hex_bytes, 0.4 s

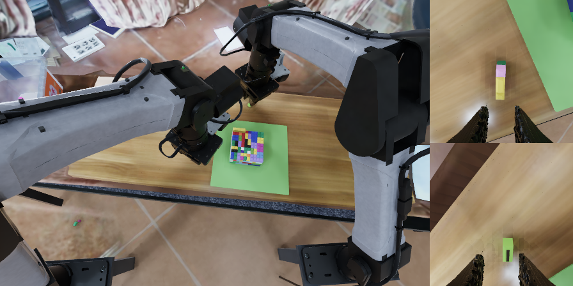R 116 523 375, -1 100 1, 59 1 -81, 29. L -28 496 195, 2 100 3, 83 0 -56, 23. Camera 550, 3 91 41, 100 -3 0

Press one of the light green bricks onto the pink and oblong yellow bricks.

8038077FE800800800B066F748B5518037E2251C00
